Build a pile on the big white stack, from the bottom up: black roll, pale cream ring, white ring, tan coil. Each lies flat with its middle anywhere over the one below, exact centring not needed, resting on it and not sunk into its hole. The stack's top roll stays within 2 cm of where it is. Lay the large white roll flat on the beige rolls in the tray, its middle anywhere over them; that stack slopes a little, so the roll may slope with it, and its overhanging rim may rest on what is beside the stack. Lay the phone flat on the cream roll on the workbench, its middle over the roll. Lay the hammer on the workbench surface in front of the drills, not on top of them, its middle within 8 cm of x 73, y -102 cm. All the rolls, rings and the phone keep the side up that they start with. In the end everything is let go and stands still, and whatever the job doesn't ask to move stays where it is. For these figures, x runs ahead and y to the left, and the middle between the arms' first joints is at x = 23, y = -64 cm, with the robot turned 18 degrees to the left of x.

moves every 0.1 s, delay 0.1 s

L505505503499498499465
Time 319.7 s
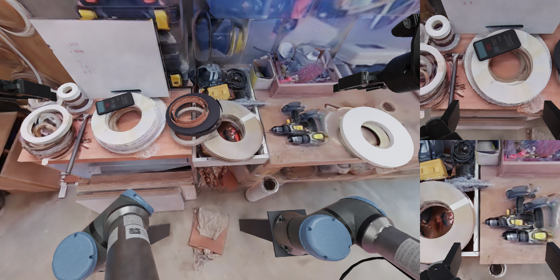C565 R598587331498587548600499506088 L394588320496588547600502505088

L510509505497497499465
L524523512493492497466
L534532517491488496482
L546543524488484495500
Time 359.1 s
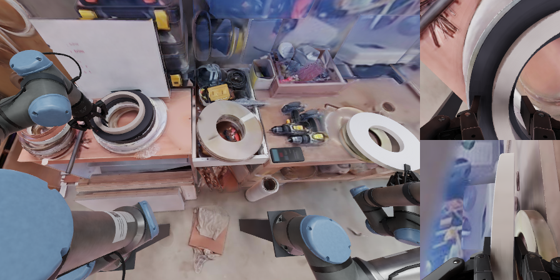C565 R729684303541500591500600500026 L390656338500600500564500577046

R499522498500501501475
R500516499500500500476
R499509500500500500524
R500505500500500500524
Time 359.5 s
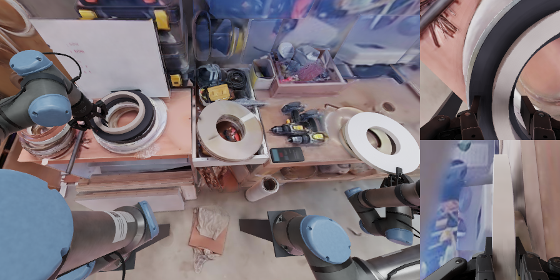C565 R729689302541500591500600500024 L390656338500600500564500577046

R500502500500500501524
R499502500500500501516
R499502500
hold
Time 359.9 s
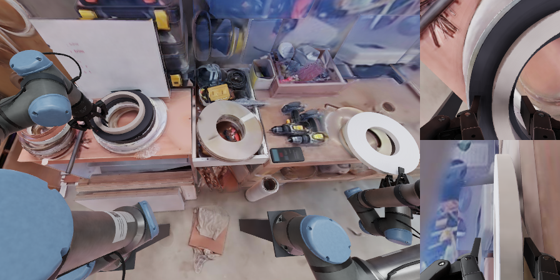C565 R729690302541500591500600500048 L390656338500600500564500577046

R500502500
R500502500
R500502500
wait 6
R497501504
R495501508500499500500
R491501514
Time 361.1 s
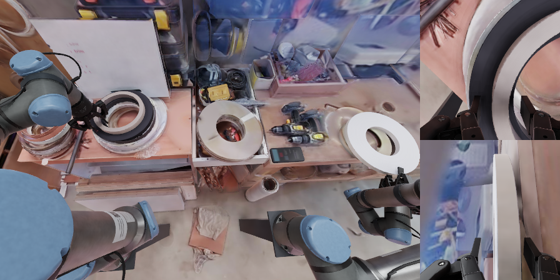C565 R728690304541500591500600500048 L390656338500600500564500577046

R489502518500498500500
R489502517
R492502513
R496500506500499500460
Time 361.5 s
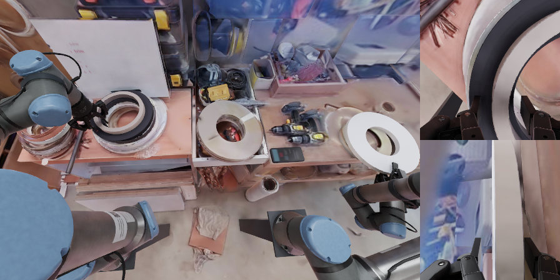C565 R725691309540500592500600500048 L390656338500600500564500577046

R498500503500499500460
R499500500500499500460
R500500500500500500470
R500499500500500500476
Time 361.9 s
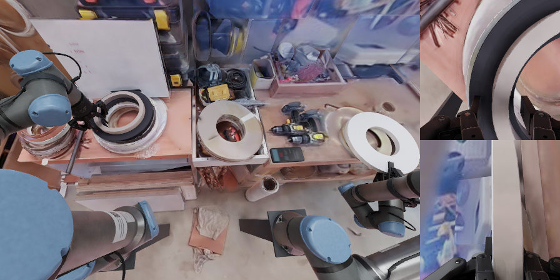C565 R725691310539500592499600500025 L390656338500600500564500577046

R500499500500500500476
R500494500500500500476
R500489500
R500476500
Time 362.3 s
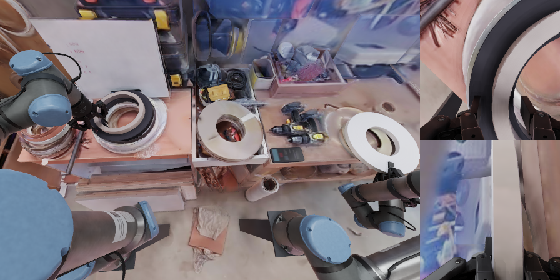C565 R725691310539501592499600500025 L390656338500600500564500577046

R500465500
R500450500
R500442500500500499474
R500442500500500498474
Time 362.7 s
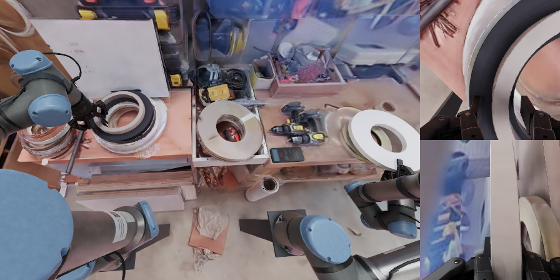C565 R725676310539501592498600499026 L390656338500600500564500577046

R501449500500500498474
R500464500
R500475500
R500488500
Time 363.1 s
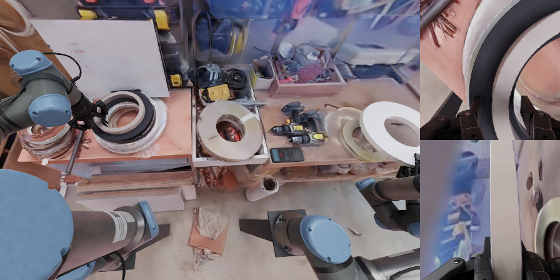C565 R725663310539501592499600499026 L390656338500600500564500577046

R500492500
R500496500
R500496500
R500496500
R500496500
R500496500
R500497500
